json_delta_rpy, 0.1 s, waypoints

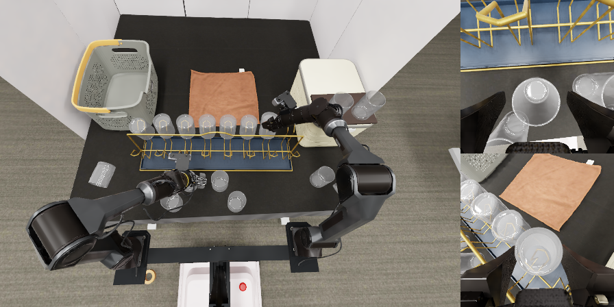R 430 -212 170, 36 47 -80, 59 -78 -19, 67. L 234 119 84, 33 -3 -94, -11 -99 0, 97. Camera 0 0 850, 40 -6 -92, -5 -100 4

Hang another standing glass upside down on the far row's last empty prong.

{"right": {"position": {"x": -6.0, "y": 0.3, "z": -14.0}, "rotation": {"roll": 1.0, "pitch": -0.8, "yaw": -0.4}, "grip": 0.77}, "left": {"position": {"x": 0.0, "y": 0.0, "z": -14.0}, "rotation": {"roll": -0.5, "pitch": -0.1, "yaw": 0.2}, "grip": 0.57}}
